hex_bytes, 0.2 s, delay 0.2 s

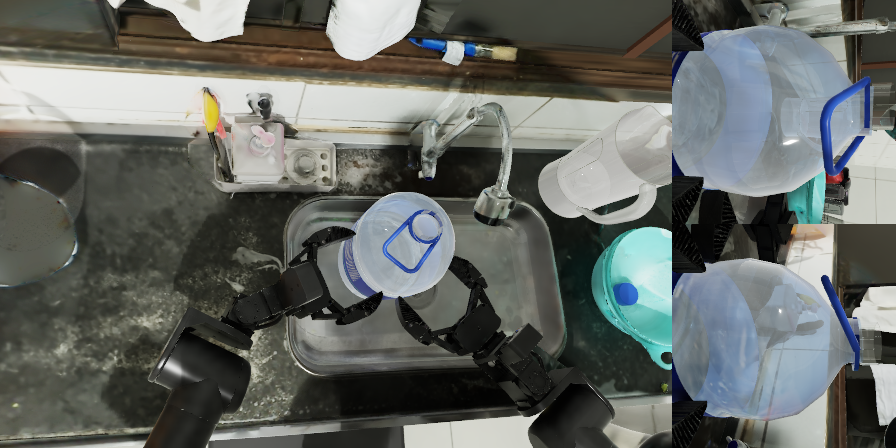R 289 769 129, -66 16 73, 74 -1 67, 104. L 210 777 145, 88 25 40, 41 -1 -91, 103. Camera 865, 18 95 26, 98 -19 0

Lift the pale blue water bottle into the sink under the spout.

7D681F7EB7F37F58081157E680D8317F27FA816129
